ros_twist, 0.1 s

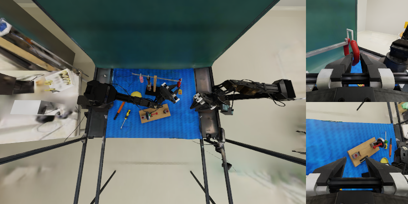R -92 -252 270, -48 54 -69, 20 83 52, 44. L 65 -166 250, 62 -78 2, -78 -62 1, 11. Camera -158 7 802, 20 0 -98, 1 -100 0

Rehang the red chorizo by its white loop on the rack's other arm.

right_twist: {linear: {x: 0.000, y: 0.000, z: 0.000}, angular: {x: 0.00, y: 0.00, z: 0.00}}
right_gripper: {position: 0.045}
left_twist: {linear: {x: -0.003, y: -0.001, z: -0.005}, angular: {x: 0.00, y: 0.00, z: 0.00}}
left_gripper: {position: 0.000}
